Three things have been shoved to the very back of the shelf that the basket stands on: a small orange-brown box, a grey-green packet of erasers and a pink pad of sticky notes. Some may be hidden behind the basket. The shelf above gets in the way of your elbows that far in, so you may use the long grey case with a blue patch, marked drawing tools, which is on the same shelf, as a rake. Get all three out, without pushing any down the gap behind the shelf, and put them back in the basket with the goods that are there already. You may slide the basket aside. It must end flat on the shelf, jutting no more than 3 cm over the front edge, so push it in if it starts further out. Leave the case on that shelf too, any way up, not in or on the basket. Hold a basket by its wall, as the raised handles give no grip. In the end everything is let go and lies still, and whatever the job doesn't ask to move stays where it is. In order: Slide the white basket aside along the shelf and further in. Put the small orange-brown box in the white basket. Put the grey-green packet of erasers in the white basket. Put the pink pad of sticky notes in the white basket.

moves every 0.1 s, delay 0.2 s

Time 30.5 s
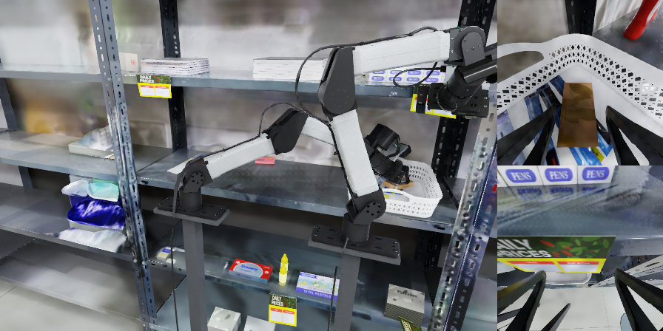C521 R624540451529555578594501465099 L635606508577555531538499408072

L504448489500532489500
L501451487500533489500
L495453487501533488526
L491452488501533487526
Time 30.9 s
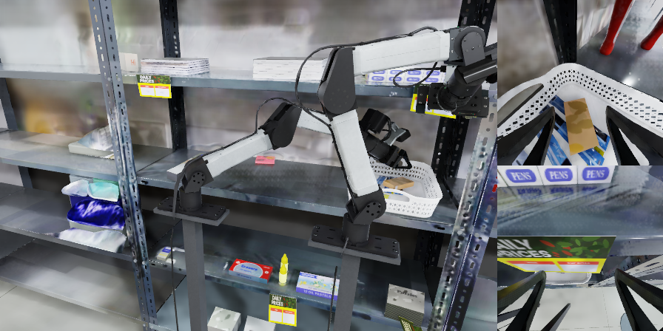C521 R624540451529555578594501465099 L636597509586550512516495401072

L484460491501533487512
L479461494501533487500
L470461500502533486500
L463458504503534484500
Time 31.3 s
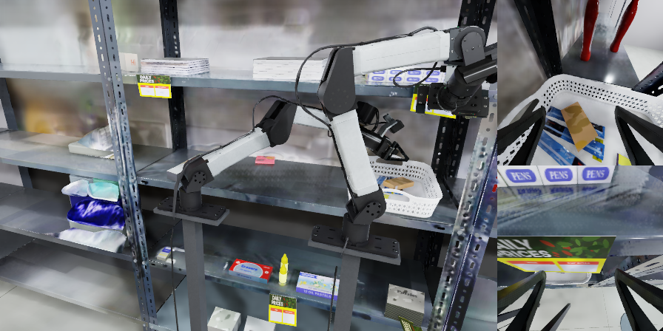C521 R624540451529555578594501465099 L632589510590540482484492402097

L451459511505533483500
L444456516507533480500
L441466516507529481500
L444472515508525480500
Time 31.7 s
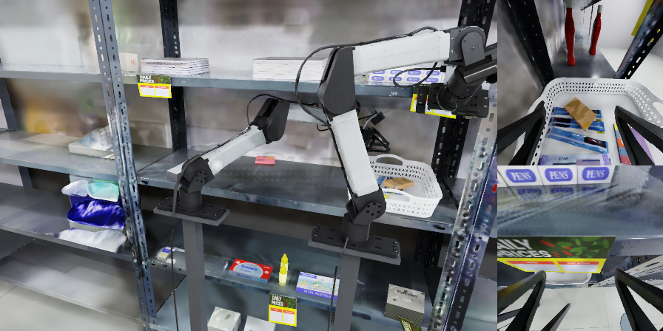C521 R624540451529555578594501465099 L619583518585531458457495410097

L451480509508520483500
L457486504507517485500
L465488501506513487500
L470488501507510487500
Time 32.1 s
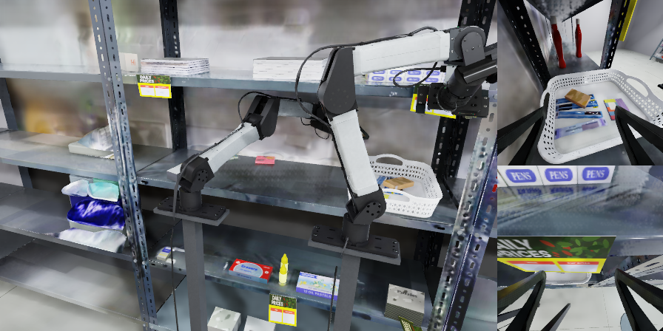C521 R624540451529555578594501465099 L602582526579525444442502418097

L473490501506507490500
L474493501505506492500
L475497500503505494500
L477499500503504494500
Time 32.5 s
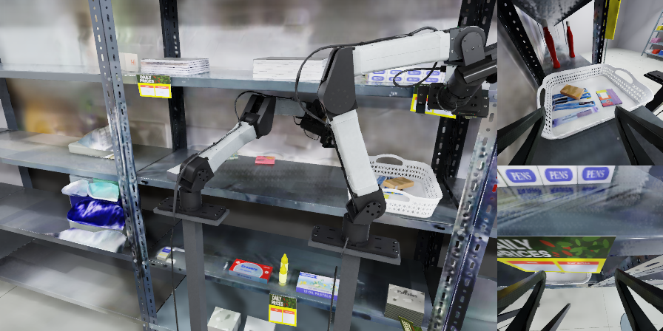C521 R624540451529555578594501465099 L594583527577523441438506422097

L478500500503504495500
L476501498501503497500
L476505503502502496500
L474513506500501498500
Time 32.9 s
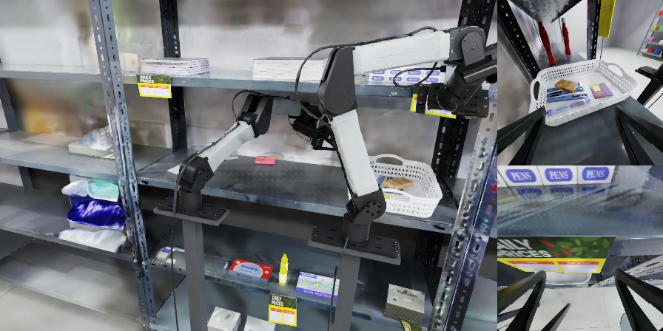C521 R624540451529555578594501465099 L586586527575525439436505424097

L470515507498500499500
L470519509498499499500
L469523510496498500500
L468520512496498501500
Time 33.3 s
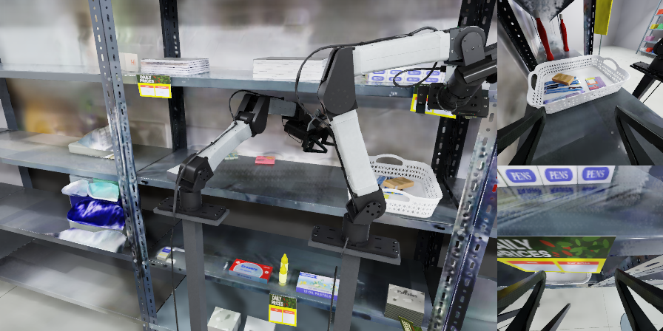C521 R624540451529555578594501465099 L578590530575526439436504423097

L467517514497497501500
L468519517499496500500
L467522518498495501500
L465522516496495503500
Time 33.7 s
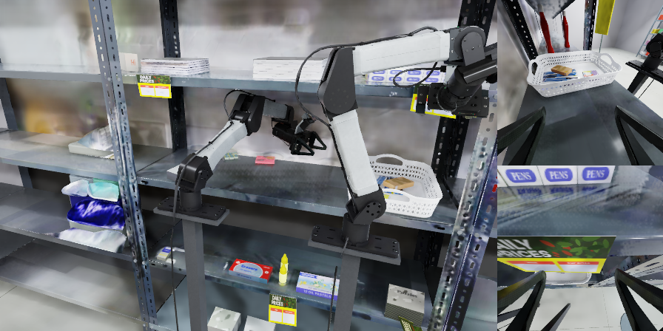C521 R624540451529555578594501465099 L567594534576526441439500421097

L464518518497495503500
L463517520498494503500
L460519523498493504500
L456519524497492505500
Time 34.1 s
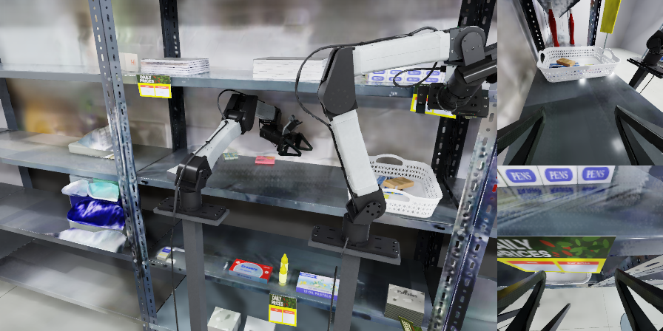C521 R624540451529555578594501465099 L556596542580527446444498417097

L453514529499491505500
L450511533500489505500
L446510536501488506500
L442510537500487508500
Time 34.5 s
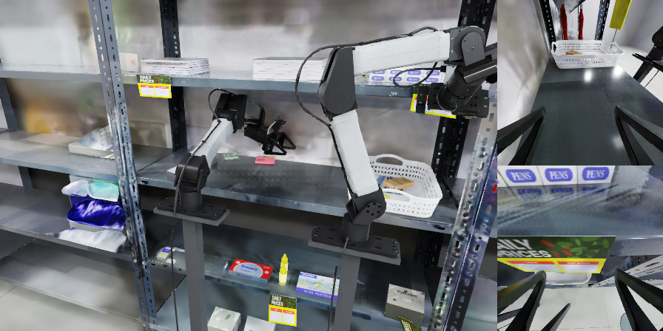C521 R624540451529555578594501465099 L541599552584530455454497411097

L438510540501486509500
L437509543502484510500
L435510542501483511500
L434510541499481513500
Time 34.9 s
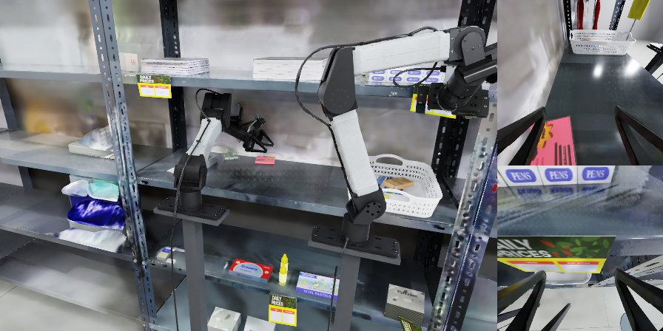C521 R624540451529555578594501465099 L521600567588538471469500405097

L435508539500481513500
L436510537499480514500
L443514531498481514500
L449518527496482513500
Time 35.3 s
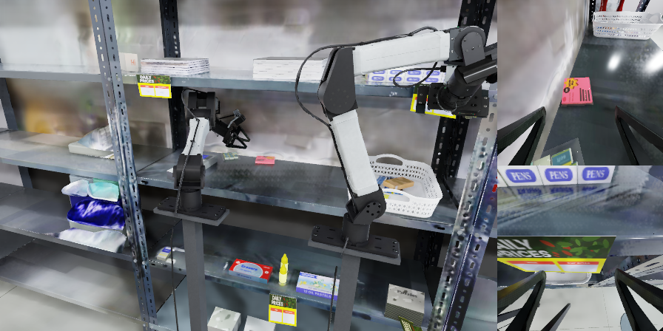C521 R624540451529555578594501465099 L496601583586551495491505401097

L460520520494485512500
L468520518495487510500
L481524507492491506500
L492527494488494503500
